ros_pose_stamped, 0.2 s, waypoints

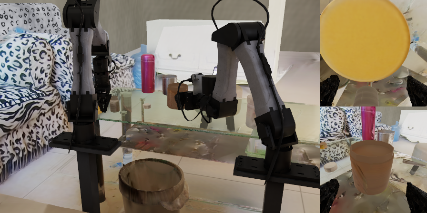R 371 42 65, 75 65 -11, 65 -76 0, 93. L 298 371 19, 1 -1 -100, 89 46 1, 93. Camera -756 -209 412, 90 29 -32, 31 -95 0
right_pose: {position: {x: 0.3709, y: 0.0421, z: 0.0650}, orientation: {x: -0.699, y: -0.258, z: -0.625, w: 0.232}}
right_gripper: {position: 0.0933}
left_pose: {position: {x: 0.2982, y: 0.3710, z: 0.0189}, orientation: {x: 0.518, y: 0.855, z: 0.000, w: 0.007}}
left_gripper: {position: 0.0930}

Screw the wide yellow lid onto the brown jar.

right_pose: {position: {x: 0.3712, y: 0.0413, z: 0.0632}, orientation: {x: -0.703, y: -0.256, z: -0.623, w: 0.230}}
right_gripper: {position: 0.0940}
left_pose: {position: {x: 0.2821, y: 0.3848, z: 0.0169}, orientation: {x: 0.493, y: 0.870, z: -0.003, w: 0.004}}
left_gripper: {position: 0.0940}
